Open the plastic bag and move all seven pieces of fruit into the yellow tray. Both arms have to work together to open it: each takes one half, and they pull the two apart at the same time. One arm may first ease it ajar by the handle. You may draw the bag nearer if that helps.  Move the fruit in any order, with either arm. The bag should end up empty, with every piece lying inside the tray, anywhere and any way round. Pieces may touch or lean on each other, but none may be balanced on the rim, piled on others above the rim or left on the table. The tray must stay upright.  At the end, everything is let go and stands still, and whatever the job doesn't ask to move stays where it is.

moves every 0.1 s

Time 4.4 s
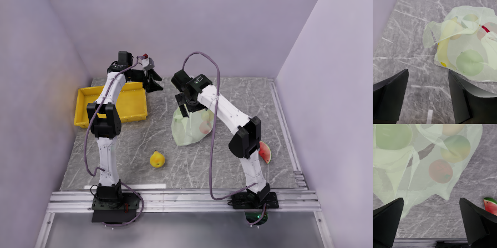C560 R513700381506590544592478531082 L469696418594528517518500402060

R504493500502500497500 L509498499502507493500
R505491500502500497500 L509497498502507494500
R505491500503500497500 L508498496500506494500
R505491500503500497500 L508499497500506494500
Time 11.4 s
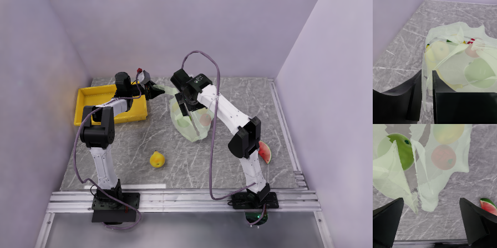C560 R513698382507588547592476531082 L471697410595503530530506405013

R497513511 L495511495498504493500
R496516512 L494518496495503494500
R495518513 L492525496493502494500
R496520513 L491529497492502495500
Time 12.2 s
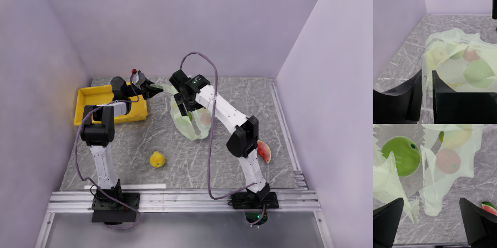C560 R512701384507588547592476532082 L470693409596494527528511405013

R500511509 L497531499489501499500
R499511509 L497532500488501499500
R500510508 L497530500489501499500
R500505505 L499522499491501500500
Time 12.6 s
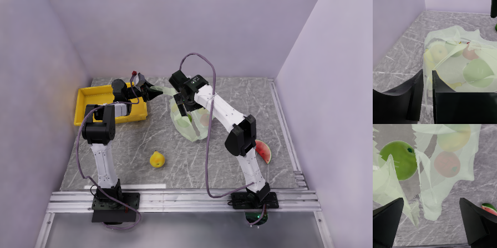C560 R512704385508589545591475532082 L469700409596495528528504404012

R500499502 L500510498496501500500
R499496501 L501499498
R499496500 L501496498
L501496499
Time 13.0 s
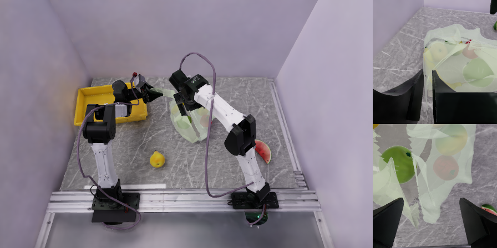C560 R511703386508588546591475532082 L469702409596495528528501404012

L501496499
L501496499
L501496499
L501496500
L501496500
L501496500
L501496500
L501496500
R499505506501498501500 L500496500501500500507
R497510512502495502500 L500496500
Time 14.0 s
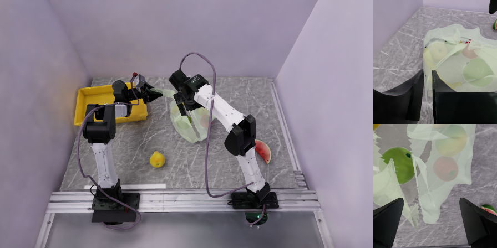C560 R511704387507588546591475533082 L469702409596495527527500404012

R499519517502494502500 L500496500
R503527520502494501500 L500496500
R506527516502496501500 L500496500
R506522512503498501500 L500497501
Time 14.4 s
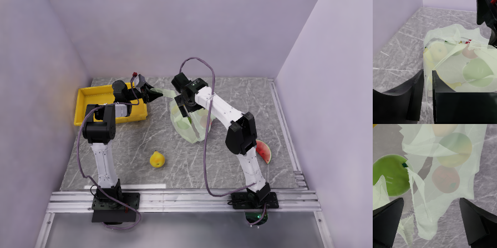C560 R513713390507589545590475537082 L469702408596496527527501404012

R506517507502498501500 L500498501
R507512502502498501500 L500498502
R514500501502499498500 L499499502500499501500
R520491499501499496500 L498501502500499502500
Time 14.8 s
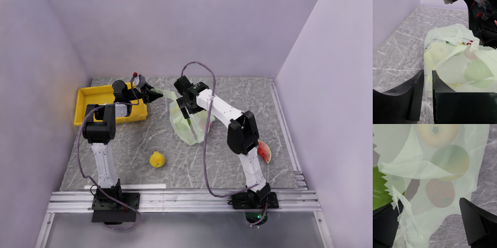C560 R514718392506588546589474537082 L469702408597496525525500403012

R522483498501499493495 L496502501499498503500
R523477498501500491495 L494503500499499504500
R523470500503501489494 L491506499499499505500
R522463503506501489494 L489510498498499505500
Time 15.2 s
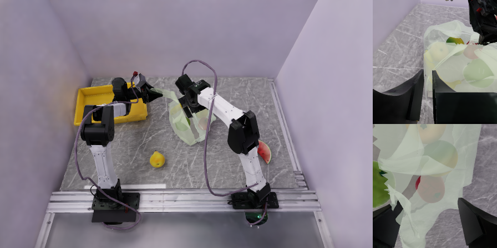C560 R518714393510588546587470538076 L468701407597499526526500403012

R525465505507501488495 L485513497497499506500
R528470504505501486494 L482515496497499506500
R529472505505500486494 L480516493496500507500
R528471508505500488495 L479516491497501507500
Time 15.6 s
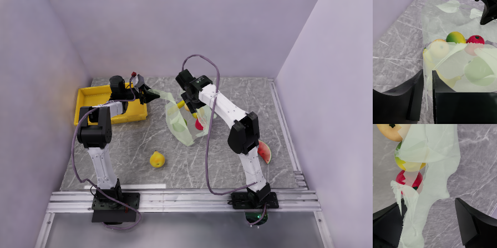C560 R522706395516584551584461537068 L464703406596506528528499404012

R528479509502500495494 L478517490497502507500
R528483508498499503494 L478516489497502506500
R532486510496499510494 L478520488496502506500
R533484509495498515494 L478523487495502505500
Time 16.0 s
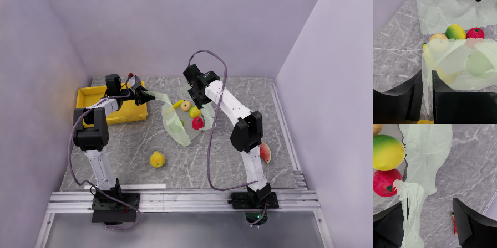C560 R530704399516586548585463538061 L459704405595512528527502404012

R531482508495498518494 L478527487494501505500
R528483506496497518494 L478530488493500505500
R524489505496497517494 L479534489492499505500
R521494505496496516494 L480536490491499506500
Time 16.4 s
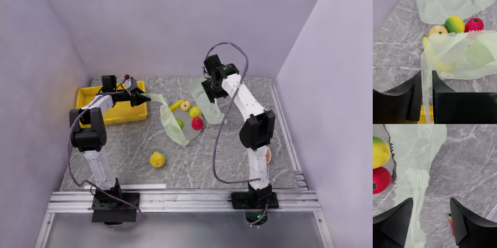C560 R541702402503590543590479538053 L454704402595515526526505404012

R512494502498496512494 L485535492491499505500
R510493502499497508500 L487536494491499504500
R508492502501497506500 L489537495490498503500
R510491503501498504500 L490538496490498502500
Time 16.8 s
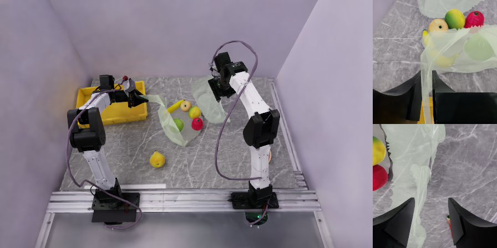C560 R545703404496592540591487539049 L451705401595519527526507404012

R511491503501498504500 L491538497489498502500
R513491504502499503500 L492538497489498502500
R511492503502500503500 L493539498489498502500
R508493502 L493539499489498501500
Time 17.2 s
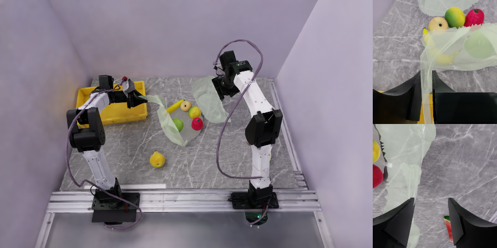C560 R549702405495592540591488539049 L450706401594519527526508404012

R507493502 L492540500488498501500
R507493503502500502500 L492541500488498502500
R507493503 L492541500488498502500
R504493502502500502517 L493540498488498501529
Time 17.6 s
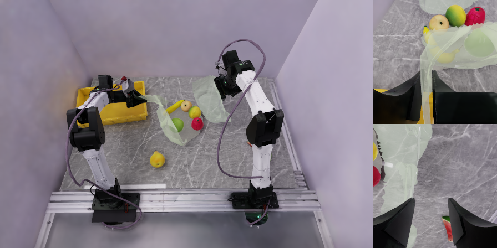C560 R551702406495592540592489538050 L449706401594520527526508404015

R502493502502500502517 L494539498488498501529
R500493501502500502513 L495537498489498500522
R500493501 L497529497491499499500
R500494501 L497524497492499498500
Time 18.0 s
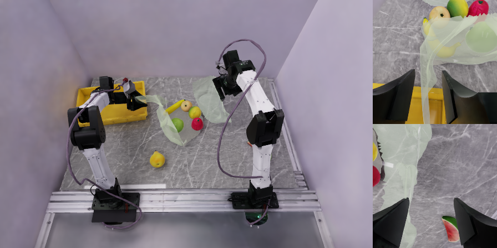C560 R552702406494592539592490538065 L448711401593523527527505404040

R500494501 L498522496493499498500
R500494501 L498517496494500499500
R500494501 L500508497497500499500
R500494501
